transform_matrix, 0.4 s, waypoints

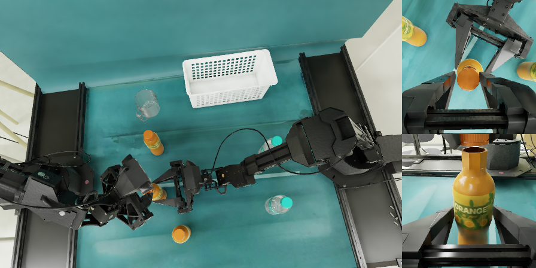R -58 158 88, -9 99 -9, 100 9 0, 42. L -60 166 179, 28 -43 -86, -85 -52 -1, 27. Camera -164 21 844, 34 -2 -94, -11 -99 -2
right matrix: -0.005 0.996 -0.092 -0.058 0.087 0.092 0.992 0.158 0.996 -0.003 -0.087 0.088; gripper: 0.042
left matrix: 0.442 -0.853 0.279 -0.060 -0.735 -0.522 -0.433 0.166 0.515 -0.014 -0.857 0.179; gripper: 0.027

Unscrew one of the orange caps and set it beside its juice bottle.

right matrix: -0.005 0.996 -0.092 -0.058 0.088 0.092 0.992 0.158 0.996 -0.003 -0.088 0.088; gripper: 0.000
left matrix: 0.434 -0.856 0.282 -0.060 -0.727 -0.517 -0.451 0.162 0.532 -0.009 -0.847 0.186; gripper: 0.000
